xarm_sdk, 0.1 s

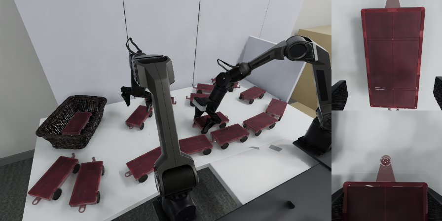R 291 29 32, 0 42 -91, 100 -3 -1, 74. L 461 268 95, 8 6 -100, -70 -71 -10, 94. Camera -229 435 569, 74 -33 -58, -41 -91 0
right.set_servo_cartesian([290.6, 28.6, 32.4, -179.1, -24.8, 87.8])
right.set_gripper_position(631)
left.set_servo_cartesian([460.5, 268.3, 95.0, -174.5, -0.9, -44.4])
left.set_gripper_position(797)

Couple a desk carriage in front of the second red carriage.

right.set_servo_cartesian([290.5, 28.9, 32.3, -179.1, -24.8, 87.9])
right.set_gripper_position(529)
left.set_servo_cartesian([460.9, 267.6, 86.1, -174.2, -1.0, -44.6])
left.set_gripper_position(803)
